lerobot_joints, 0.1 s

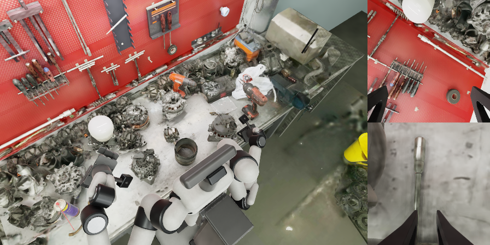R joints 45 2 68 -137 -17 38 -83, 172 -471 27, 60 6 -80, 2 -100 -7, 20. L joints 46 69 127 -142 27 -37 -87, 279 253 454, 79 -1 -62, -32 85 -42, 89. Camera -135 204 1232, 40 -32 -86, -60 -80 2
{"right_j1.pos": 45.0, "right_j2.pos": 2.0, "right_j3.pos": 67.7, "right_j4.pos": -136.7, "right_j5.pos": -17.2, "right_j6.pos": 38.4, "right_j7.pos": -83.1, "right_grip.pos": 22, "left_j1.pos": 46.2, "left_j2.pos": 69.0, "left_j3.pos": 127.4, "left_j4.pos": -141.9, "left_j5.pos": 27.4, "left_j6.pos": -37.5, "left_j7.pos": -86.5, "left_grip.pos": 99}

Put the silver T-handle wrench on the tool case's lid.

{"right_j1.pos": 44.9, "right_j2.pos": 1.3, "right_j3.pos": 67.8, "right_j4.pos": -137.6, "right_j5.pos": -17.2, "right_j6.pos": 39.9, "right_j7.pos": -85.1, "right_grip.pos": 23, "left_j1.pos": 46.2, "left_j2.pos": 69.0, "left_j3.pos": 127.4, "left_j4.pos": -141.9, "left_j5.pos": 27.4, "left_j6.pos": -37.5, "left_j7.pos": -86.5, "left_grip.pos": 99}
